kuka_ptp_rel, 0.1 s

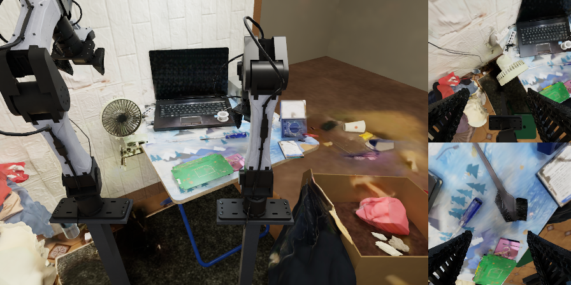R joints -1 99 70 -56 3 41, 321 -241 76, 7 -5 -100, -67 -74 -1, 92. L joints 11 77 99 -84 6 10, 275 270 317, 47 0 -88, 0 -100 0, 94. Camera -518 -122 625, 81 1 -59, 1 -100 0

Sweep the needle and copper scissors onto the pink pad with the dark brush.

R: PTP_REL {A1 0.01, A2 0.09, A3 0.15, A4 -0.08, A5 0.01, A6 0.03}
R: GRIP(93.8)
